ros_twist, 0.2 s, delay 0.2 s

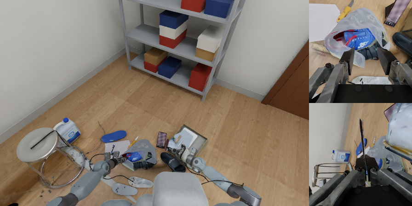R 541 -15 266, 55 75 -35, 8 -47 -88, 3. L 456 338 214, 56 -35 -75, -8 -92 38, 43. Camera -65 63 1548, 65 3 -76, 5 -100 0

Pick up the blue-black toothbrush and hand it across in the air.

right_twist: {linear: {x: 0.143, y: -0.168, z: 0.021}, angular: {x: 0.03, y: 0.19, z: -0.42}}
right_gripper: {position: 0.000}
left_twist: {linear: {x: 0.037, y: 0.227, z: -0.115}, angular: {x: 0.32, y: 0.21, z: -0.06}}
left_gripper: {position: 0.037}
